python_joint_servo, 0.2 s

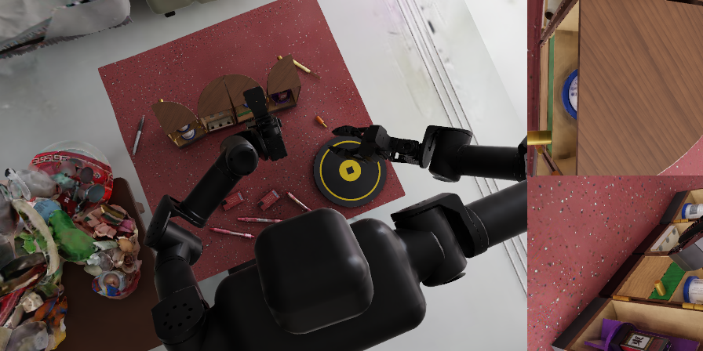R joints -1 -88 59 -115 -46 -17 3, 305 -251 143, 53 63 -57, 76 -64 0, 39. L joints -40 10 -62 -91 99 31 86, 446 -63 144, 47 -1 -88, -3 -100 -1, 25. Camera 138 42 1349, 12 -5 -99, -38 -92 0
right.servo_j([-0.020, -1.531, 1.035, -2.011, -0.802, -0.292, 0.044])
right.gripper.move(0.039)
left.servo_j([-0.698, 0.174, -1.091, -1.591, 1.727, 0.535, 1.496])
left.gripper.move(0.025)

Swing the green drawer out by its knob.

left.servo_j([-0.776, 0.156, -1.156, -1.528, 1.830, 0.497, 1.490])
left.gripper.move(0.024)
